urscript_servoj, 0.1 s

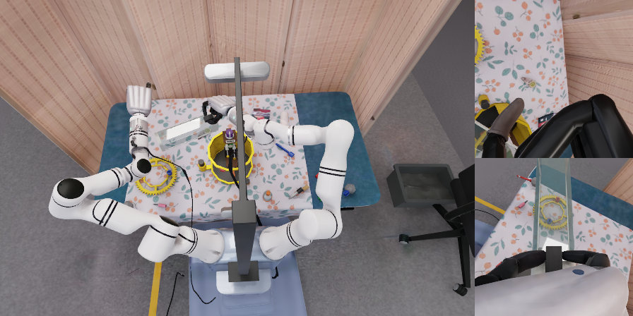R joints 95 -54 41 -100 42 42 -68, 452 105 406, -11 67 -74, 91 36 19, 19, tips -7 99 117, -21 115 147, -26 82 95, -39 82 75, -57 86 66. L joints -37 -32 -49 -125 17 62 73, 510 328 460, 58 -10 -81, 80 -14 59, 72, tips 21 81 130, 35 148 142, 39 81 90, 54 82 79, 65 87 60. Camera -183 14 1245, 48 -2 -88, -6 -100 -2
servoj([1.6587, -0.9469, 0.7138, -1.7439, 0.7413, 0.7357, -1.1841]) # right
rq_move(207) # right
set_thumb([-0.007, 0.099, 0.117]) # right
set_index([-0.021, 0.115, 0.147]) # right
set_middle([-0.026, 0.082, 0.095]) # right
set_ring([-0.039, 0.082, 0.075]) # right
set_little([-0.057, 0.086, 0.066]) # right
servoj([-0.6462, -0.5587, -0.8598, -2.1793, 0.2922, 1.0792, 1.2654]) # left
rq_move(75) # left
set_thumb([0.021, 0.081, 0.130]) # left
set_index([0.035, 0.148, 0.142]) # left
set_middle([0.039, 0.081, 0.090]) # left
set_ring([0.054, 0.082, 0.079]) # left
set_little([0.065, 0.087, 0.060]) # left

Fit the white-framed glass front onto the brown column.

servoj([1.6615, -0.8594, 0.6837, -1.7291, 0.8367, 0.6032, -1.3310]) # right
rq_move(236) # right
servoj([-0.3999, -0.5707, -0.8725, -2.1824, 0.5983, 1.0264, 1.0491]) # left
rq_move(56) # left
set_thumb([0.021, 0.081, 0.129]) # left
set_index([0.035, 0.147, 0.142]) # left
